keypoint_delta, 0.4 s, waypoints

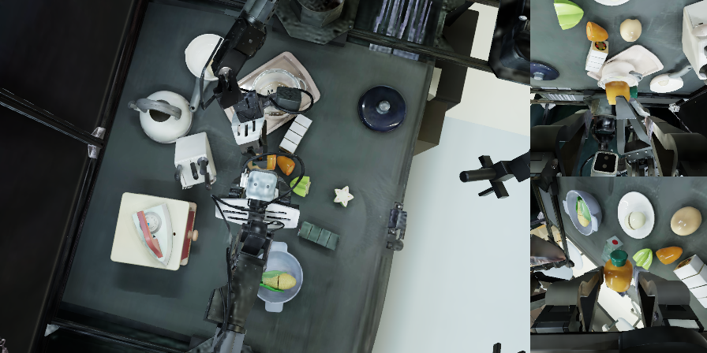R -5 917 135, 35 69 -63, 0 68 74, 34. L -7 872 80, 10 68 72, -99 0 14, 59. Camera 1082, 0 99 10, 100 0 0

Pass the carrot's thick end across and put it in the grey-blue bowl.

R509498500489507508493463455 L500500500496500501504500499
